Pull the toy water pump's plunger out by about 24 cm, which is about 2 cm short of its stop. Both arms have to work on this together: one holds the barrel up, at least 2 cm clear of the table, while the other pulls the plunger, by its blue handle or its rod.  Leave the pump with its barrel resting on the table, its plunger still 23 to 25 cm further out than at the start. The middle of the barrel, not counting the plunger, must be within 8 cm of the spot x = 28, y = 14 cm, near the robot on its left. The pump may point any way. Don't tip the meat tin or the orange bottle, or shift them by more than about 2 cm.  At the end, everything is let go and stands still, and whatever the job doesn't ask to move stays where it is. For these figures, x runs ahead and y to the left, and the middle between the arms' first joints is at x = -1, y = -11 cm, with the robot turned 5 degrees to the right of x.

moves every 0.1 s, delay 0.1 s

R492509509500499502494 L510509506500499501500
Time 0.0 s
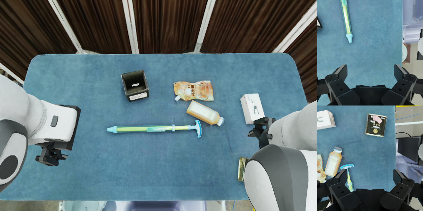C568 R566641269499600501490501400085e556556151 L439641277500600501493501400085e431556159

R484518517500498503494 L520518513500499502500
R476528525500498505500 L529527519500498503500
R477527521498498505500 L527527516499498502500
R475531521498498505494 L530532517498498502491
R473533523498498505494 L531533519498497502491
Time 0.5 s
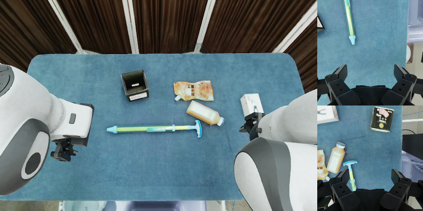C568 R562646275496600502492502400076e557553158 L445646281497600502494502400083e432554164

R470534527498497506500 L534536522499497502493
R475528521498498505500 L528529518499497501500
R476529522498498505493 L529530518498497501495
R475530525498497506493 L530530520498497502495
R472533528499497507500 L534533523499497502500
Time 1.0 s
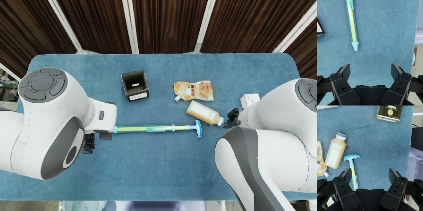C568 R554656282492600502494502400066e559549170 L454656286493600502496501400071e435550176

R477527523498497506500 L528528520499498502500
R478531524498496505492 L528531520498498502495
R477533525498496505492 L527534521498497503495
R474537528499496506495 L529537524499497504500
R478531522499497505500 L524531520499498503500
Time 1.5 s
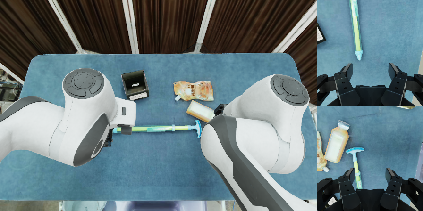C568 R546666290486599502496501400058e559548184 L464666292490600501499501400066e438548190

R479534522499497505492 L524534520499498503494
R478536523499496506492 L524537521499498503494
R476540525499496506495 L526541523499497503495
R480533521499496505500 L522534519499498502500
R481537521499497504500 L523537519499498502500
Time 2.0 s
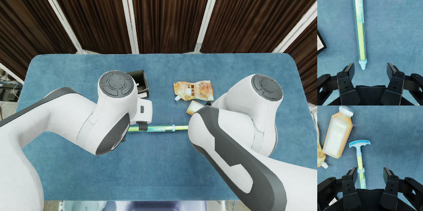C568 R539678297481598501499501400050e557549200 L472678297486599500501500400059e441549207

R480540521499497505500 L522540519
R479542521499497505500 L523542519500498502500
R482537518499497504500 L521537516
R485535516499497503500 L519535514
R487532514500498503500 L516532512499498501500
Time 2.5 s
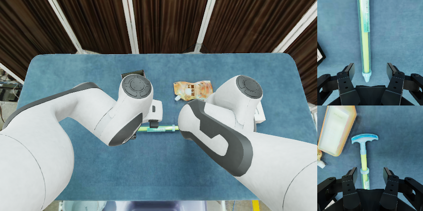C568 R535688302478597500501500400050e555552212 L477688301484599500502500400059e443552220

R489528512500498503500 L514528511
R490525510500498503500 L512526510
R491522509 L511523509
R492519508 L509520509
R492517507 L507517508
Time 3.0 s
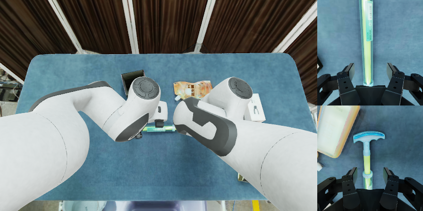C568 R533695304476597499502500400050e554555220 L480695303483599499503499400059e445555228

R492516507 L506516508
R493516506 L506515508
R493516506 L506516507
R494514505 L506513506
R495511504 L505511506
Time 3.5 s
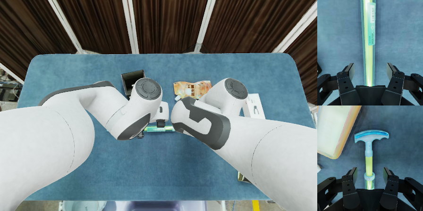C568 R532699306476597499502500400050e553557224 L482699304483599498503499400059e445557232

R495508503 L504508505
R495507503 L503507505
R496506503 L503506505
R496506502 L503506505
R497506502 L503506504
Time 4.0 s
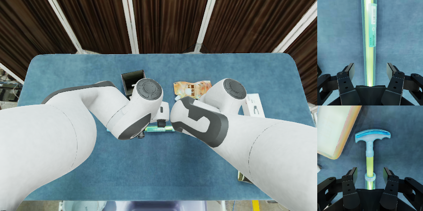C568 R531700306475597499503500400050e553557225 L482700304483599499503499400059e446558233

R498505501 L502505502
R499503501 L501503501
hold
hold
L500498500
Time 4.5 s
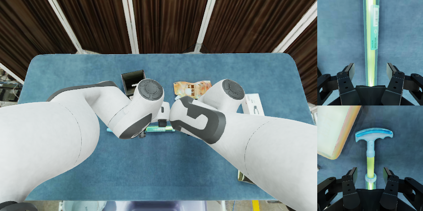C568 R530701307475597499503500400050e552558227 L483701305483599499504499400059e446559235

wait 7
R500508498 L499507498
R500516498 L499516498
R501523498 L499523497
R501528497 L500528497
R502526498 L500526497
R502521499 L500522498
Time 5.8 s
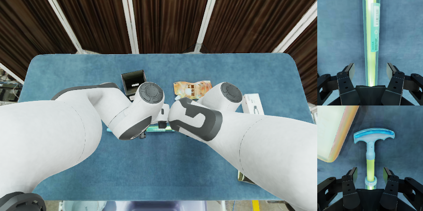C568 R530707306474597499503500400050e552560230 L482706305483598500503500400059e447560237

R501515501 L501516500
R500510502 L501512501
R500507503 L501508502
R500505504 L501506502
R500505504 L501505502
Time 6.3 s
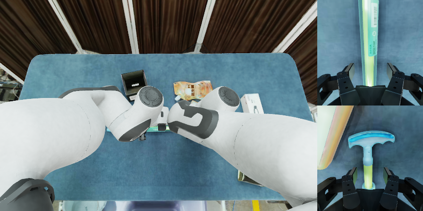C568 R530710305475597499503500400050e552562232 L482709304483599499503500400059e447562240

R500505504 L501505502
R500505503500499501460 L501505502500499500460
R500504503500499501460 L501505502500499500460
R500503502500499500460 L501505502500499500460
R500502501500500500463 L501504502500500500460
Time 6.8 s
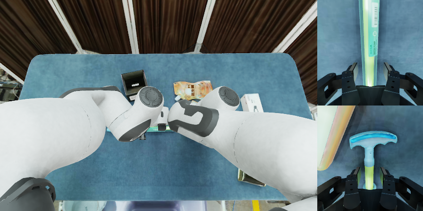C568 R531711306474597499504500400028e552562233 L482710304483598499504500400039e448562240

R500500500500500500472 L501502502500500500461
R500499500500500500480 L501501501500500500470
R500499499500500500484 L501501500500500500473
R500499499500500500484 L501501500500500500473
R500499499500500500484 L501501500500500500473
L501500500
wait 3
R499492496 L500494497
R498485493 L499487495
R496465487 L497467488
R494446481 L495447482
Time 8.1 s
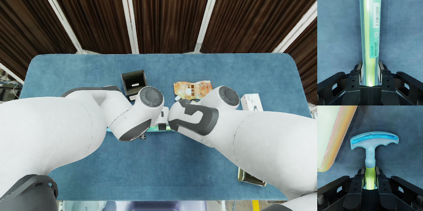C568 R531710307474597500504501400016e552562232 L482710305483598500504500400027e448562239

R494448480 L494449481
R494458480 L495459482
R495474481 L493474483
R499489482497501498490 L490486484
R501497484496501498490 L488492486497500501490
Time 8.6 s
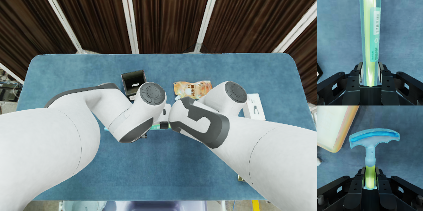C568 R529698305473596502504503400016e553556223 L484699303483599502504502400026e447557231

R502499488497501498490 L489492488
R502499492 L491490493
R502498496 L493490497
R504500499 L495491500
R505502500 L497493501
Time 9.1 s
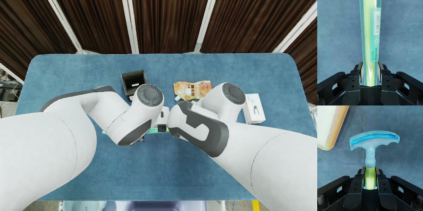C568 R528696302474596499504500400016e553555220 L481698300482598499504499400026e446556229

R505504501 L499496501
R503505501 L500499501
R501504501
R500504501 L501501502
R499504501 L501501502
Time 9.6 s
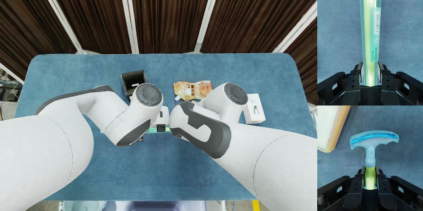C568 R529697301474597499503500400016e553555220 L481697299482598499504500400026e445555228

R499504501 L501501502
R499504502 L501501502
R499503502 L501501502
R499502502 L501501503
R499501502 L501501503
R499500502 L501501503
R498500503 L501501503
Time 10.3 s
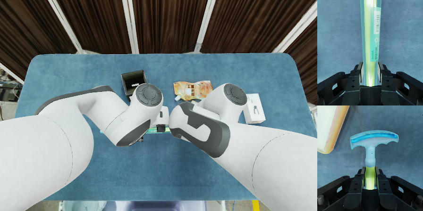C568 R529698301475597499503500400016e553555220 L481697299482598499504500400026e445555228

R498500503 L501501503
R498499502 L501501502
R499499502 L501501502
L502501501
L502502501
L502502501
L502502500
R503499495 L492502495
R507499490 L482501490
R510498484 L469501483
R513497478 L457500476
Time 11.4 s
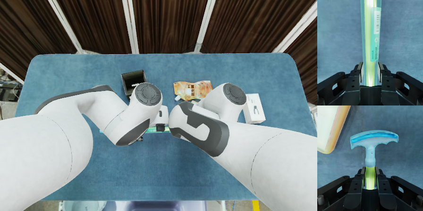C568 R529698301475597499503500400016e553555220 L479697299482598499504499400026e445555227

R515496474 L450497472
R517493471 L446494469
R518490469 L446492468
R517489469 L448491468
R517489468 L449491468
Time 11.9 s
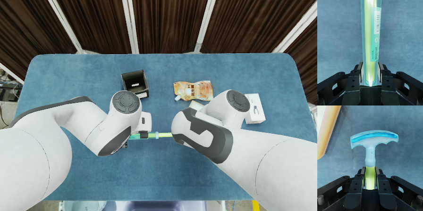C568 R533699295476597498504499400016e554554218 L463698292482598497505498400026e441552221

R516489468 L450491467
R516490468 L451492468
R516490469 L453493468
R515491472 L457493470503501499490
R514491474 L462494473503501499490
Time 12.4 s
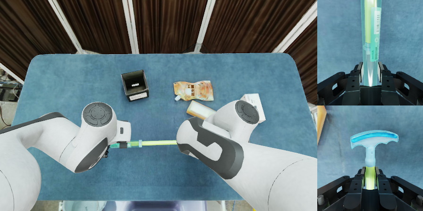C568 R537698286476597497504498400016e555552212 L447697283482598497505498400026e438549211

R513492478 L468494477
R512492481 L474495480
R511492483 L478496483
R510492485 L481497485
R509493487 L483498486
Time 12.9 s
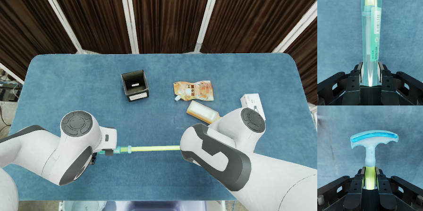C568 R539698282476597497504498400016e555550208 L439696278482598497505498400026e436548204

R508493488 L485498487
R508493488 L485498488
R508493488 L486498488
R508493489 L486498488
R507493490 L489499490
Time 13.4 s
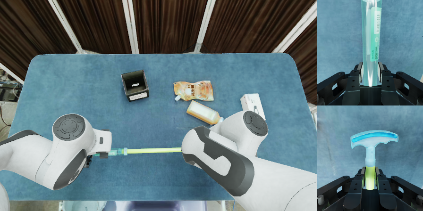C568 R540698280476597497504498400016e556550206 L435696276482598497505498400026e436548202

R507493492 L492499491
R506493492 L494499492
R506494493 L495500492
R505494493 L495500492
R504494494 L495500492
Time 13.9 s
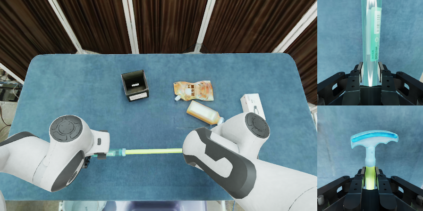C568 R541697279476597498503499400016e556550205 L434695276482598498504499400026e436548200

R502494496 L495501492
R500494498 L496501494
R499496500 L497501496
R498497501 L499501498
R498499502
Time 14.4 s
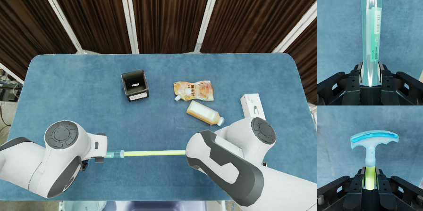C568 R542696278475597500503501400016e556549202 L433695274483598500505501400026e436548198

R498500502 L501502499
R498500502 L501502499
R498500502 L501502499
R498500502 L501502499
R498500502 L501502500
R498500502 L501502500
R498500502 L501501500
R498500503 L502501500
R495507503 L502508500
R491514502 L502515500
R491523502 L502523501
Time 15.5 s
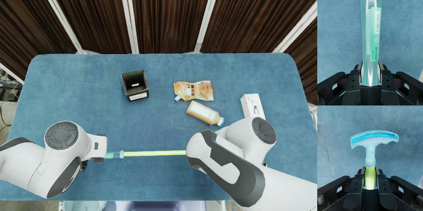C568 R542696277474596499504500400016e556549203 L432696274482598500504501400026e435548200

R491528503 L503528502
R493530504 L505528503
R494528505 L506525504
R495523506 L507520505
R496520506 L508516505
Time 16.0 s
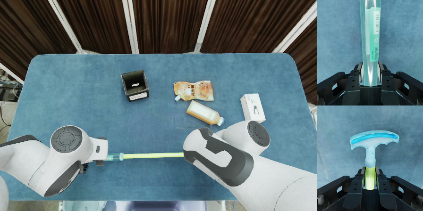C568 R540704276472596498504499400016e555551211 L431705273481598499503500400026e434549210

R496517506 L508513506
R496516506 L508512505
R497516505 L507512505
R497516505 L507512505
R497514505 L506510505
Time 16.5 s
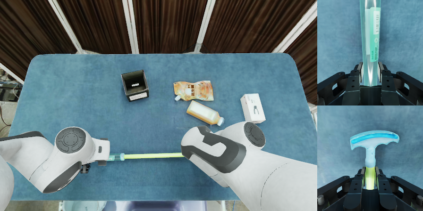C568 R540708277472596498504499400016e554553215 L432708273481598499503500400026e433550216

R498511505 L506507504
R498508505 L505505504
R499507504501500497490 L505504504
R499506503501500497490 L505504504
R499506502501501497490 L505504504
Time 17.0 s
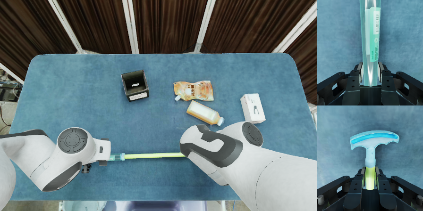C568 R539709278472596498505500400016e554554218 L432709273481598499504500400026e432551218

R499505501 L505504504
R499504500 L505504503
L505503503
L505503503
L505503503
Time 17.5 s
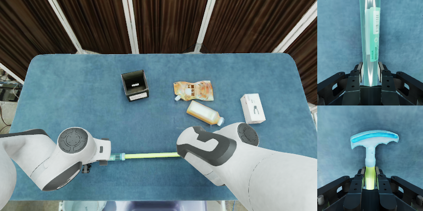C568 R539711278474597499505500400016e553554219 L432709273481598499504500400026e432551219

L505503503
L505503503
L505503503
L505503503
L505503502
L505503502
L505503502
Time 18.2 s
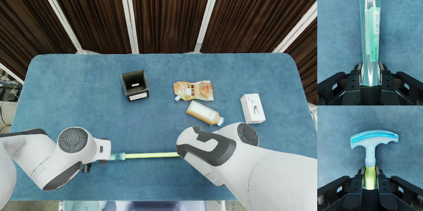C568 R539711278474597499504500400016e553554219 L432709274481598500503500400026e432551219

L505503502
L505503501
L504503501
L504503501
L504503501
L504503501
L504503501
R501499500500500500528 L504503501500499498527
R501499500500500500528 L504503501500499498527
R501499500500499500527 L504503501500499498527
R501499500500498500519 L501501500499499499520
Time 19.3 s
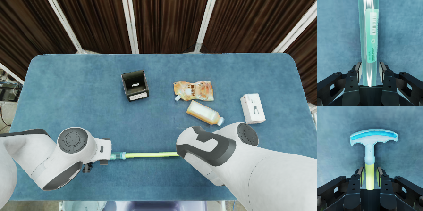C568 R539711278474597499502500400033e553554219 L433710274483599500503500400042e432551220

R501499500500498500511 L499499501500499500511
L498496501
L498496501
L498496500
L498496499
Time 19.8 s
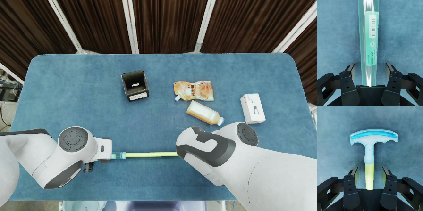C568 R539710278475597499503500400044e553554219 L433711274483599499504500400053e432552221

L498496499
L498496499
L498497498
L499497498
R500491500 L499490496
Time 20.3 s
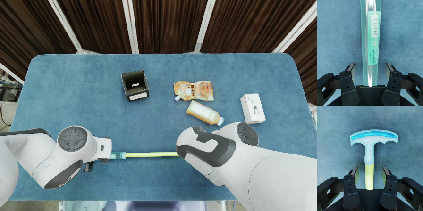C568 R539710278475597499503500400044e554554217 L433710275484599500504501400053e432551218

R500484500 L499483496
R500465500500500500516 L499465497499500501515
R500449498500501500516 L499449497500501502515
R500432496501501500537 L500431497501501502530
R499421493502502500529 L503420496502502502521
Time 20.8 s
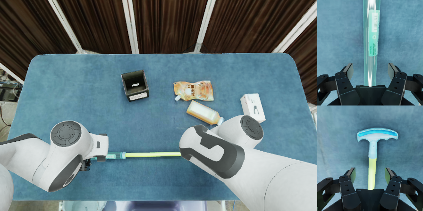C568 R539700280474597497506498400064e555551209 L432700275484599497505498400068e435549206

R500440491502502500521 L505437495502502501517
R502462489502502500513 L504460494502501501512
R504486488501502499505 L504483492
R505501489 L503498492
R505506492 L504504494
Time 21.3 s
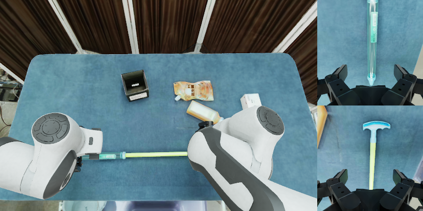C568 R538683279473596499505501400085e558548190 L432683275482598501504502400085e437549183

R504506495 L505504496
R503504498 L504503499
R502502500 L503502500
L502501501
R499500502 L501501502
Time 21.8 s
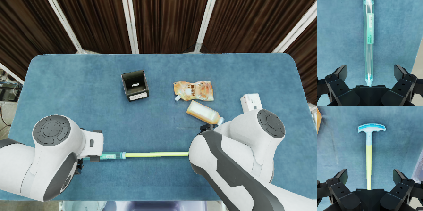C568 R539684277474596499504499400085e558548190 L433684273482598500504500400085e436549183

R499500502 L501501502
R499500502 L500500502
L500499503
L500499503
L500499502
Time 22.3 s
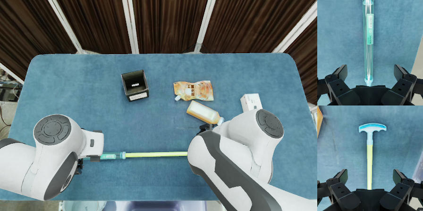C568 R539684278474597499504500400085e557548189 L433684274482598499504500400085e436548183

hold
hold
hold
hold
hold
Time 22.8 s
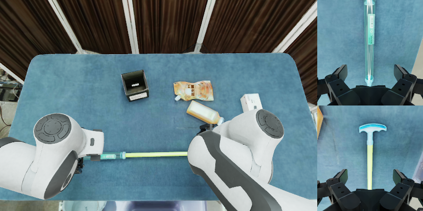C568 R539684278474597499504500400085e557548189 L433684274482598499504500400085e436548184

hold
hold
hold
hold
hold
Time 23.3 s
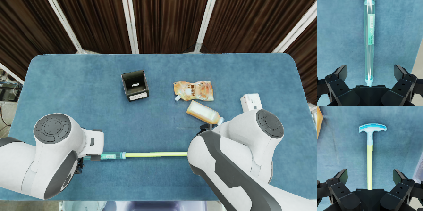C568 R539684278474597499504500400085e557548189 L433684274482598499504500400085e436548184

hold
hold
hold
hold
hold
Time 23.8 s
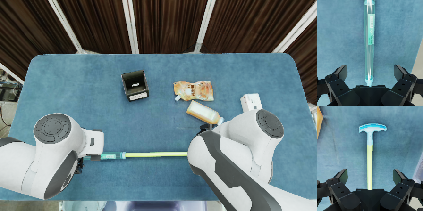C568 R539684278474597499504500400085e557548189 L433684274482598499504500400085e436548184

done
